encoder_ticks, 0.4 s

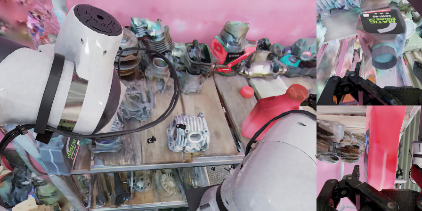R joints 35 -78 -107 -114 -15 84 -119, 211 -614 146, 32 90 -29, -95 31 -7, 87. L joints 15 -78 -68 -158 -40 100 -78, 235 134 217, 16 40 -90, -93 37 0, 88. Camera -107 -6 698, 59 -21 -78, -21 -97 10
2451,1162,833,752,1874,3000,689,87,2222,1158,1277,255,1590,3185,1159,88

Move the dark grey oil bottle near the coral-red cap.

2562,1164,850,807,1771,2969,609,88,2219,1171,1235,220,1550,3234,1168,88
